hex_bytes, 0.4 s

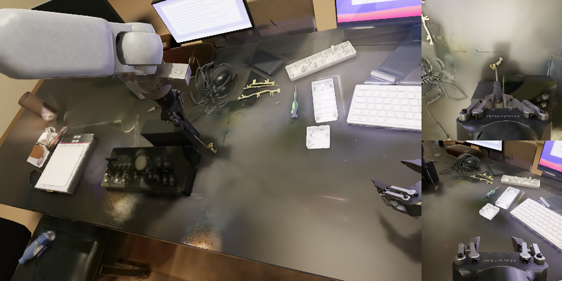R 112 552 230, -31 64 71, 92 0 40, 61. L -339 549 475, -20 97 11, -23 6 -97, 19. Camera 710, -35 76 55, 91 41 0

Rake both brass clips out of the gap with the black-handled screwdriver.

80080080080080080065E8E87DC7A8800800800FFF
